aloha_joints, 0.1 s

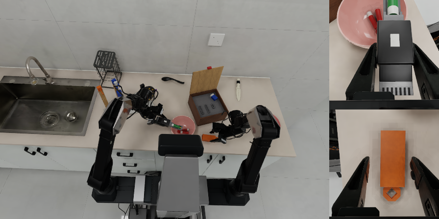R joints 0 120 -44 12 38 -83, 277 -237 49, 6 64 -77, 99 -11 -2, 49. L joints -25 128 -84 31 -53 80, 319 50 140, -21 -79 -58, -94 32 -10, 37. Camera -172 47 1051, 53 0 -85, 2 -100 2
[-0.436, 2.230, -1.475, 0.543, -0.934, 1.401, 0.36, -0.006, 2.100, -0.768, 0.206, 0.668, -1.448, 0.47]

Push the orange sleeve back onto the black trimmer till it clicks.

[-0.436, 2.230, -1.475, 0.543, -0.934, 1.401, 0.00, 0.012, 2.125, -0.756, 0.150, 0.677, -1.436, 0.48]
